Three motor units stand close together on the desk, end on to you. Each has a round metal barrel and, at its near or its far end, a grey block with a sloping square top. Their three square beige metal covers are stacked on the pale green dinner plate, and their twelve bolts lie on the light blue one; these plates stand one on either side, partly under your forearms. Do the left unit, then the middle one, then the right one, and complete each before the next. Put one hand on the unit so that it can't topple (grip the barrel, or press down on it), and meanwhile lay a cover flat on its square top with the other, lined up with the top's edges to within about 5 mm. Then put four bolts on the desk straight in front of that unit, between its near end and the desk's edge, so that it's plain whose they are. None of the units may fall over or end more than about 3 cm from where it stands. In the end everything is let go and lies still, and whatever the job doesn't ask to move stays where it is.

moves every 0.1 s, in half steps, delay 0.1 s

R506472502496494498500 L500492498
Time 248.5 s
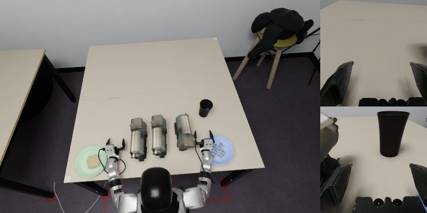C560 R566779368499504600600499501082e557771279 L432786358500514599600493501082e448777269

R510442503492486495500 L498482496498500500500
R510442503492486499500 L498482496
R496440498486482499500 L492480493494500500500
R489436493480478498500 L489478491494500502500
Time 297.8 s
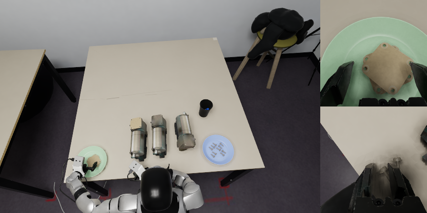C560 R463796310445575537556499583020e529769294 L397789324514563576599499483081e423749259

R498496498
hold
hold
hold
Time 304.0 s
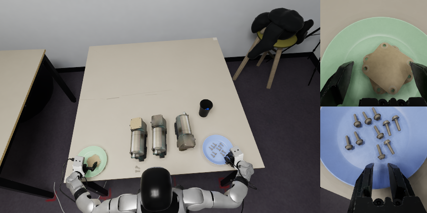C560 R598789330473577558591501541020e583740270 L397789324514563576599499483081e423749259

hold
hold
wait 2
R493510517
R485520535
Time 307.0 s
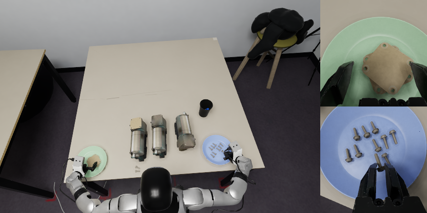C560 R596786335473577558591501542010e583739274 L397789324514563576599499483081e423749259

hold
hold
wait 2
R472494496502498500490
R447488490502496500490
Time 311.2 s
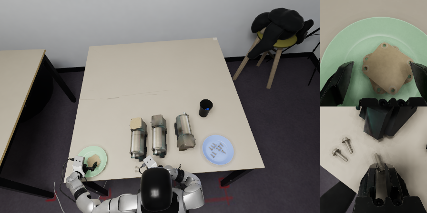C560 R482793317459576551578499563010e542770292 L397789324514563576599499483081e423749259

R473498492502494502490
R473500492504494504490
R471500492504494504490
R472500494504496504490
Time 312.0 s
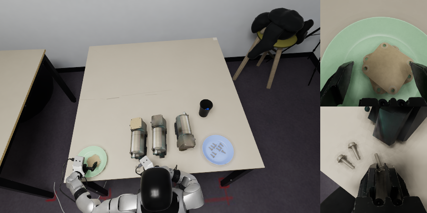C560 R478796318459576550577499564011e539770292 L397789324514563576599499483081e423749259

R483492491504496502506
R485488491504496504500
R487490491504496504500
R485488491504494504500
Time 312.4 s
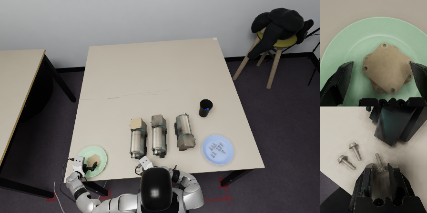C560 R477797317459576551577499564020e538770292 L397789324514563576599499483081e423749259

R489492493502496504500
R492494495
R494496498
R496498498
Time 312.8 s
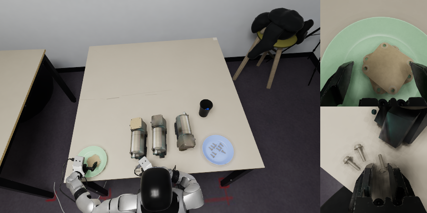C560 R476796317458575551576499565020e538771292 L397789324514563576599499483081e423749259

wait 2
R516480499
R532460499
R554456498
R566464497
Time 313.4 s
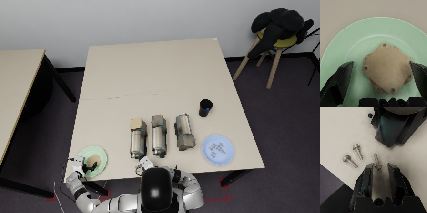C560 R479791317457574552576499565020e540770292 L397789324514563576599499483081e423749259

R574474500498498500515
R572478498498498502515
R574482502498500502509
R572484502
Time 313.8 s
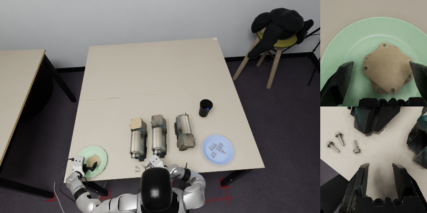C560 R494787317458574552577499564034e552768291 L397789324514563576599499483081e423749259

R572486506498504502500
R574488506498508502500
R575488510498510502500e571462467
R575488512498512502500e569456463
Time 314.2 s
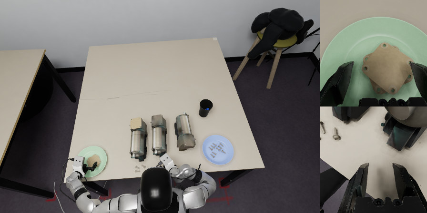C560 R506785318460575552579499562034e563764287 L397789324514563576599499483081e423749259

R573488514500514502500
R573490516500514504500
R579490522502516502500
R582488529504518500500
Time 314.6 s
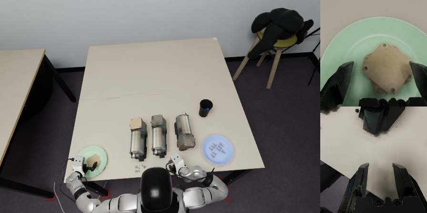C560 R519785319463576553583502556034e574757279 L397789324514563576599499483081e423749259

R580488530504518498500
R582490532504518498500
R586492533504520498500
R590492533504520498500
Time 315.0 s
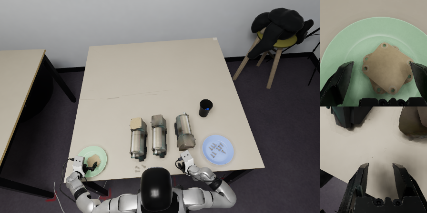C560 R532784322467576556587503548034e579751270 L397789324514563576599499483081e423749259

R590490535504522496500
R590492535504522496500
R590494533504522496500
R592496533502522496500e507474487
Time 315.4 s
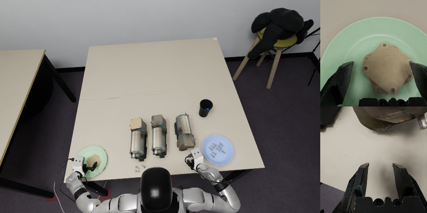C560 R545784326473576559592503538034e581747264 L397789324514563576599499483081e423749259

R592496535502522494500e508474495
R592496535502524494500
R590498533500524496500
R590500531500526496500
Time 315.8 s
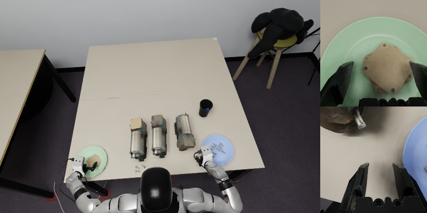C560 R559785331481576562596502527034e582744263 L397789324514563576599499483081e423749259

R566498523500518496500
R561498521502518496500
R557498520500516496500
R559500521500518496500
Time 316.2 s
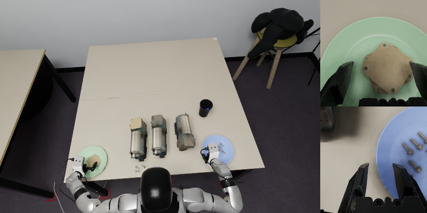C560 R568786334487577563599502517034e582743264 L397789324514563576599499483081e423749259

R545500516500514496500
R539502511500514496500
R535502511500514496500
R535502511500514496500
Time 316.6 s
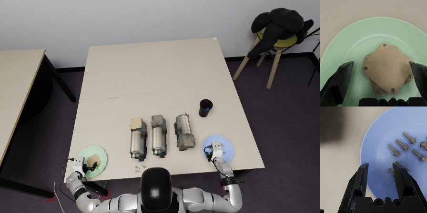C560 R574787337492577563599502510034e582744266 L397789324514563576599499483081e423749259

R533502511500514496500
R531502508500514496500
R531502508500514496500
R531502508500512496500
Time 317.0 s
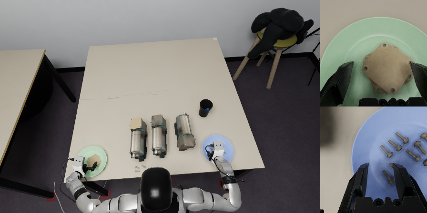C560 R577789338496577563600502504034e582745267 L397789324514563576599499483081e423749259

R529500508500510496500
R524496504500508496500
R518494501500506496500
R516492501502506496500
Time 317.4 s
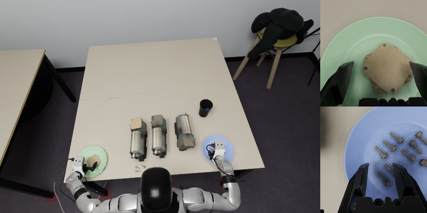C560 R578790339498578563600502501034e582746268 L397789324514563576599499483081e423749259

R514492503
R514492503
R512492503
R510494503
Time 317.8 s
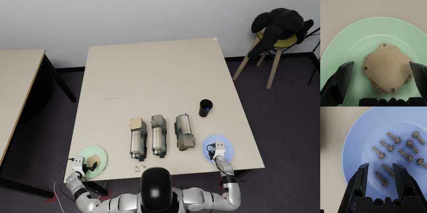C560 R580789339500577564600501500034e582746268 L397789324514563576599499483081e423749259

R506496500
hold
hold
hold
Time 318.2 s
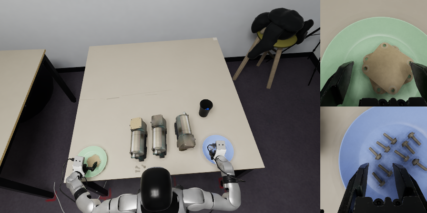C560 R581789339501577564600500499034e582746268 L397789324514563576599499483081e423749259

hold
R497508518500512500500
R495516536500524500500
R494532528496520502500
R497548508492510501500
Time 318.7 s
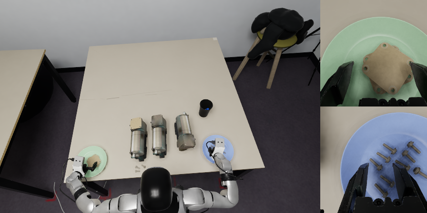C560 R580790344507576565599501489034e580749271 L397789324514563576599499483081e423749259

R500542498494502500500
R502528500
R500514500
R498508500
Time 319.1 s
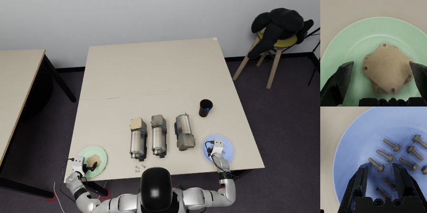C560 R580795344508577563599500487034e579751273 L397789324514563576599499483081e423749259

R496506500500498500466
R496504502500498500466
R496504500500498500480
R496506498498500500489
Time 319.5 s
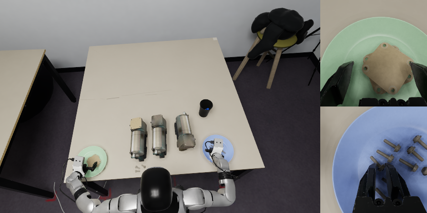C560 R580795345508576564599500488011e579751273 L397789324514563576599499483081e423749259

R496508496498500500489
R496508496496500500489
R496494496
R498482496
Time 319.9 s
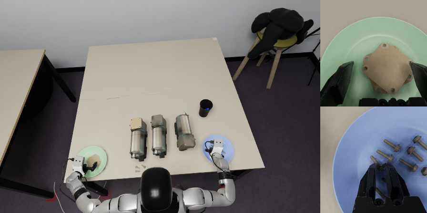C560 R580794345508577564599500488011e579751273 L397789324514563576599499483081e423749259

R498454496
R498426502
R498438506
R496468504
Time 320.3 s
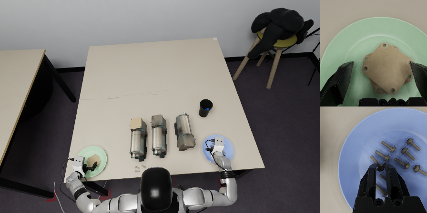C560 R580788343509578561599499488011e580748274 L397789324514563576599499483081e423749259

R498484506
R499486508
R500488506
R500488506
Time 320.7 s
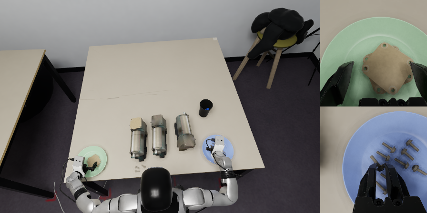C560 R580786343508579561599500488011e581747274 L397789324514563576599499483081e423749259

R500490506
R500494504
hold
hold
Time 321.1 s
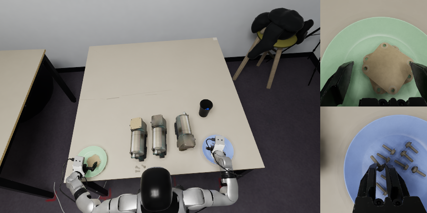C560 R580785344508578563599500488011e581747273 L397789324514563576599499483081e423749259

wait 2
R477490488500486500490
R456480476500474500490
R434480467500462502490
R426484466500458502490
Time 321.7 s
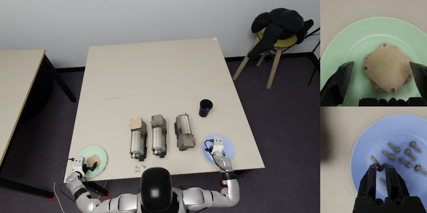C560 R576783341503578563600499497011e581745272 L397789324514563576599499483081e423749259

R424490466500458502490
R424492466500460500490
R426496466500462500490
R428498466498464498490
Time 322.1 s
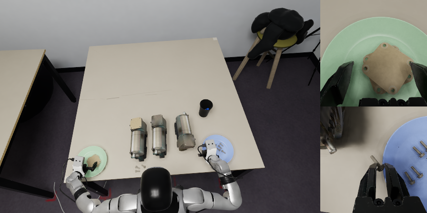C560 R560781335483577561597501525011e582743268 L397789324514563576599499483081e423749259

R428502466498466498490
R427506464496468500490
R425508464496470500490
R425510464496472502490
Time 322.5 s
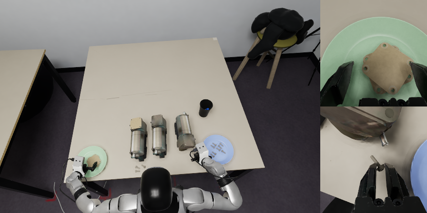C560 R548780330472577558590500543011e582743269 L397789324514563576599499483081e423749259

R425512464496474500490
R425514464496474502490
R423518464494476502490
R423520462494478502490
